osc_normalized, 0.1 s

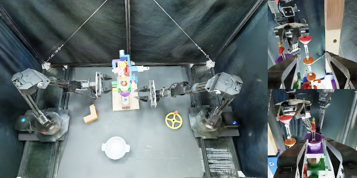R 126 -38 175, -4 100 -1, -100 -4 -1, 26. L 204 83 162, 7 -100 -2, 99 7 8, 48. Camera -251 -6 1043, 43 -2 -90, -2 -100 2

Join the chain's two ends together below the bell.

[0.000, 0.000, 0.000, 0.000, 0.000, 0.000, 0.19, -0.006, -0.010, -0.009, -0.008, 0.003, 0.001, -0.63]
